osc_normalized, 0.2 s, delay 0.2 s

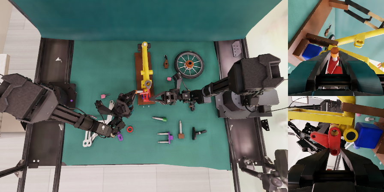R -11 -20 108, -7 100 0, 15 2 -99, 19. L 16 62 118, 86 -43 -27, 31 1 95, 15. Camera -150 25 793, 22 -2 -97, 0 -100 2

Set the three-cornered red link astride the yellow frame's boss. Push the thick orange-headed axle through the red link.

[0.000, 0.000, 0.000, 0.000, 0.000, 0.000, 1.00, 0.003, -0.025, 0.000, 0.000, 0.000, 0.000, 1.00]
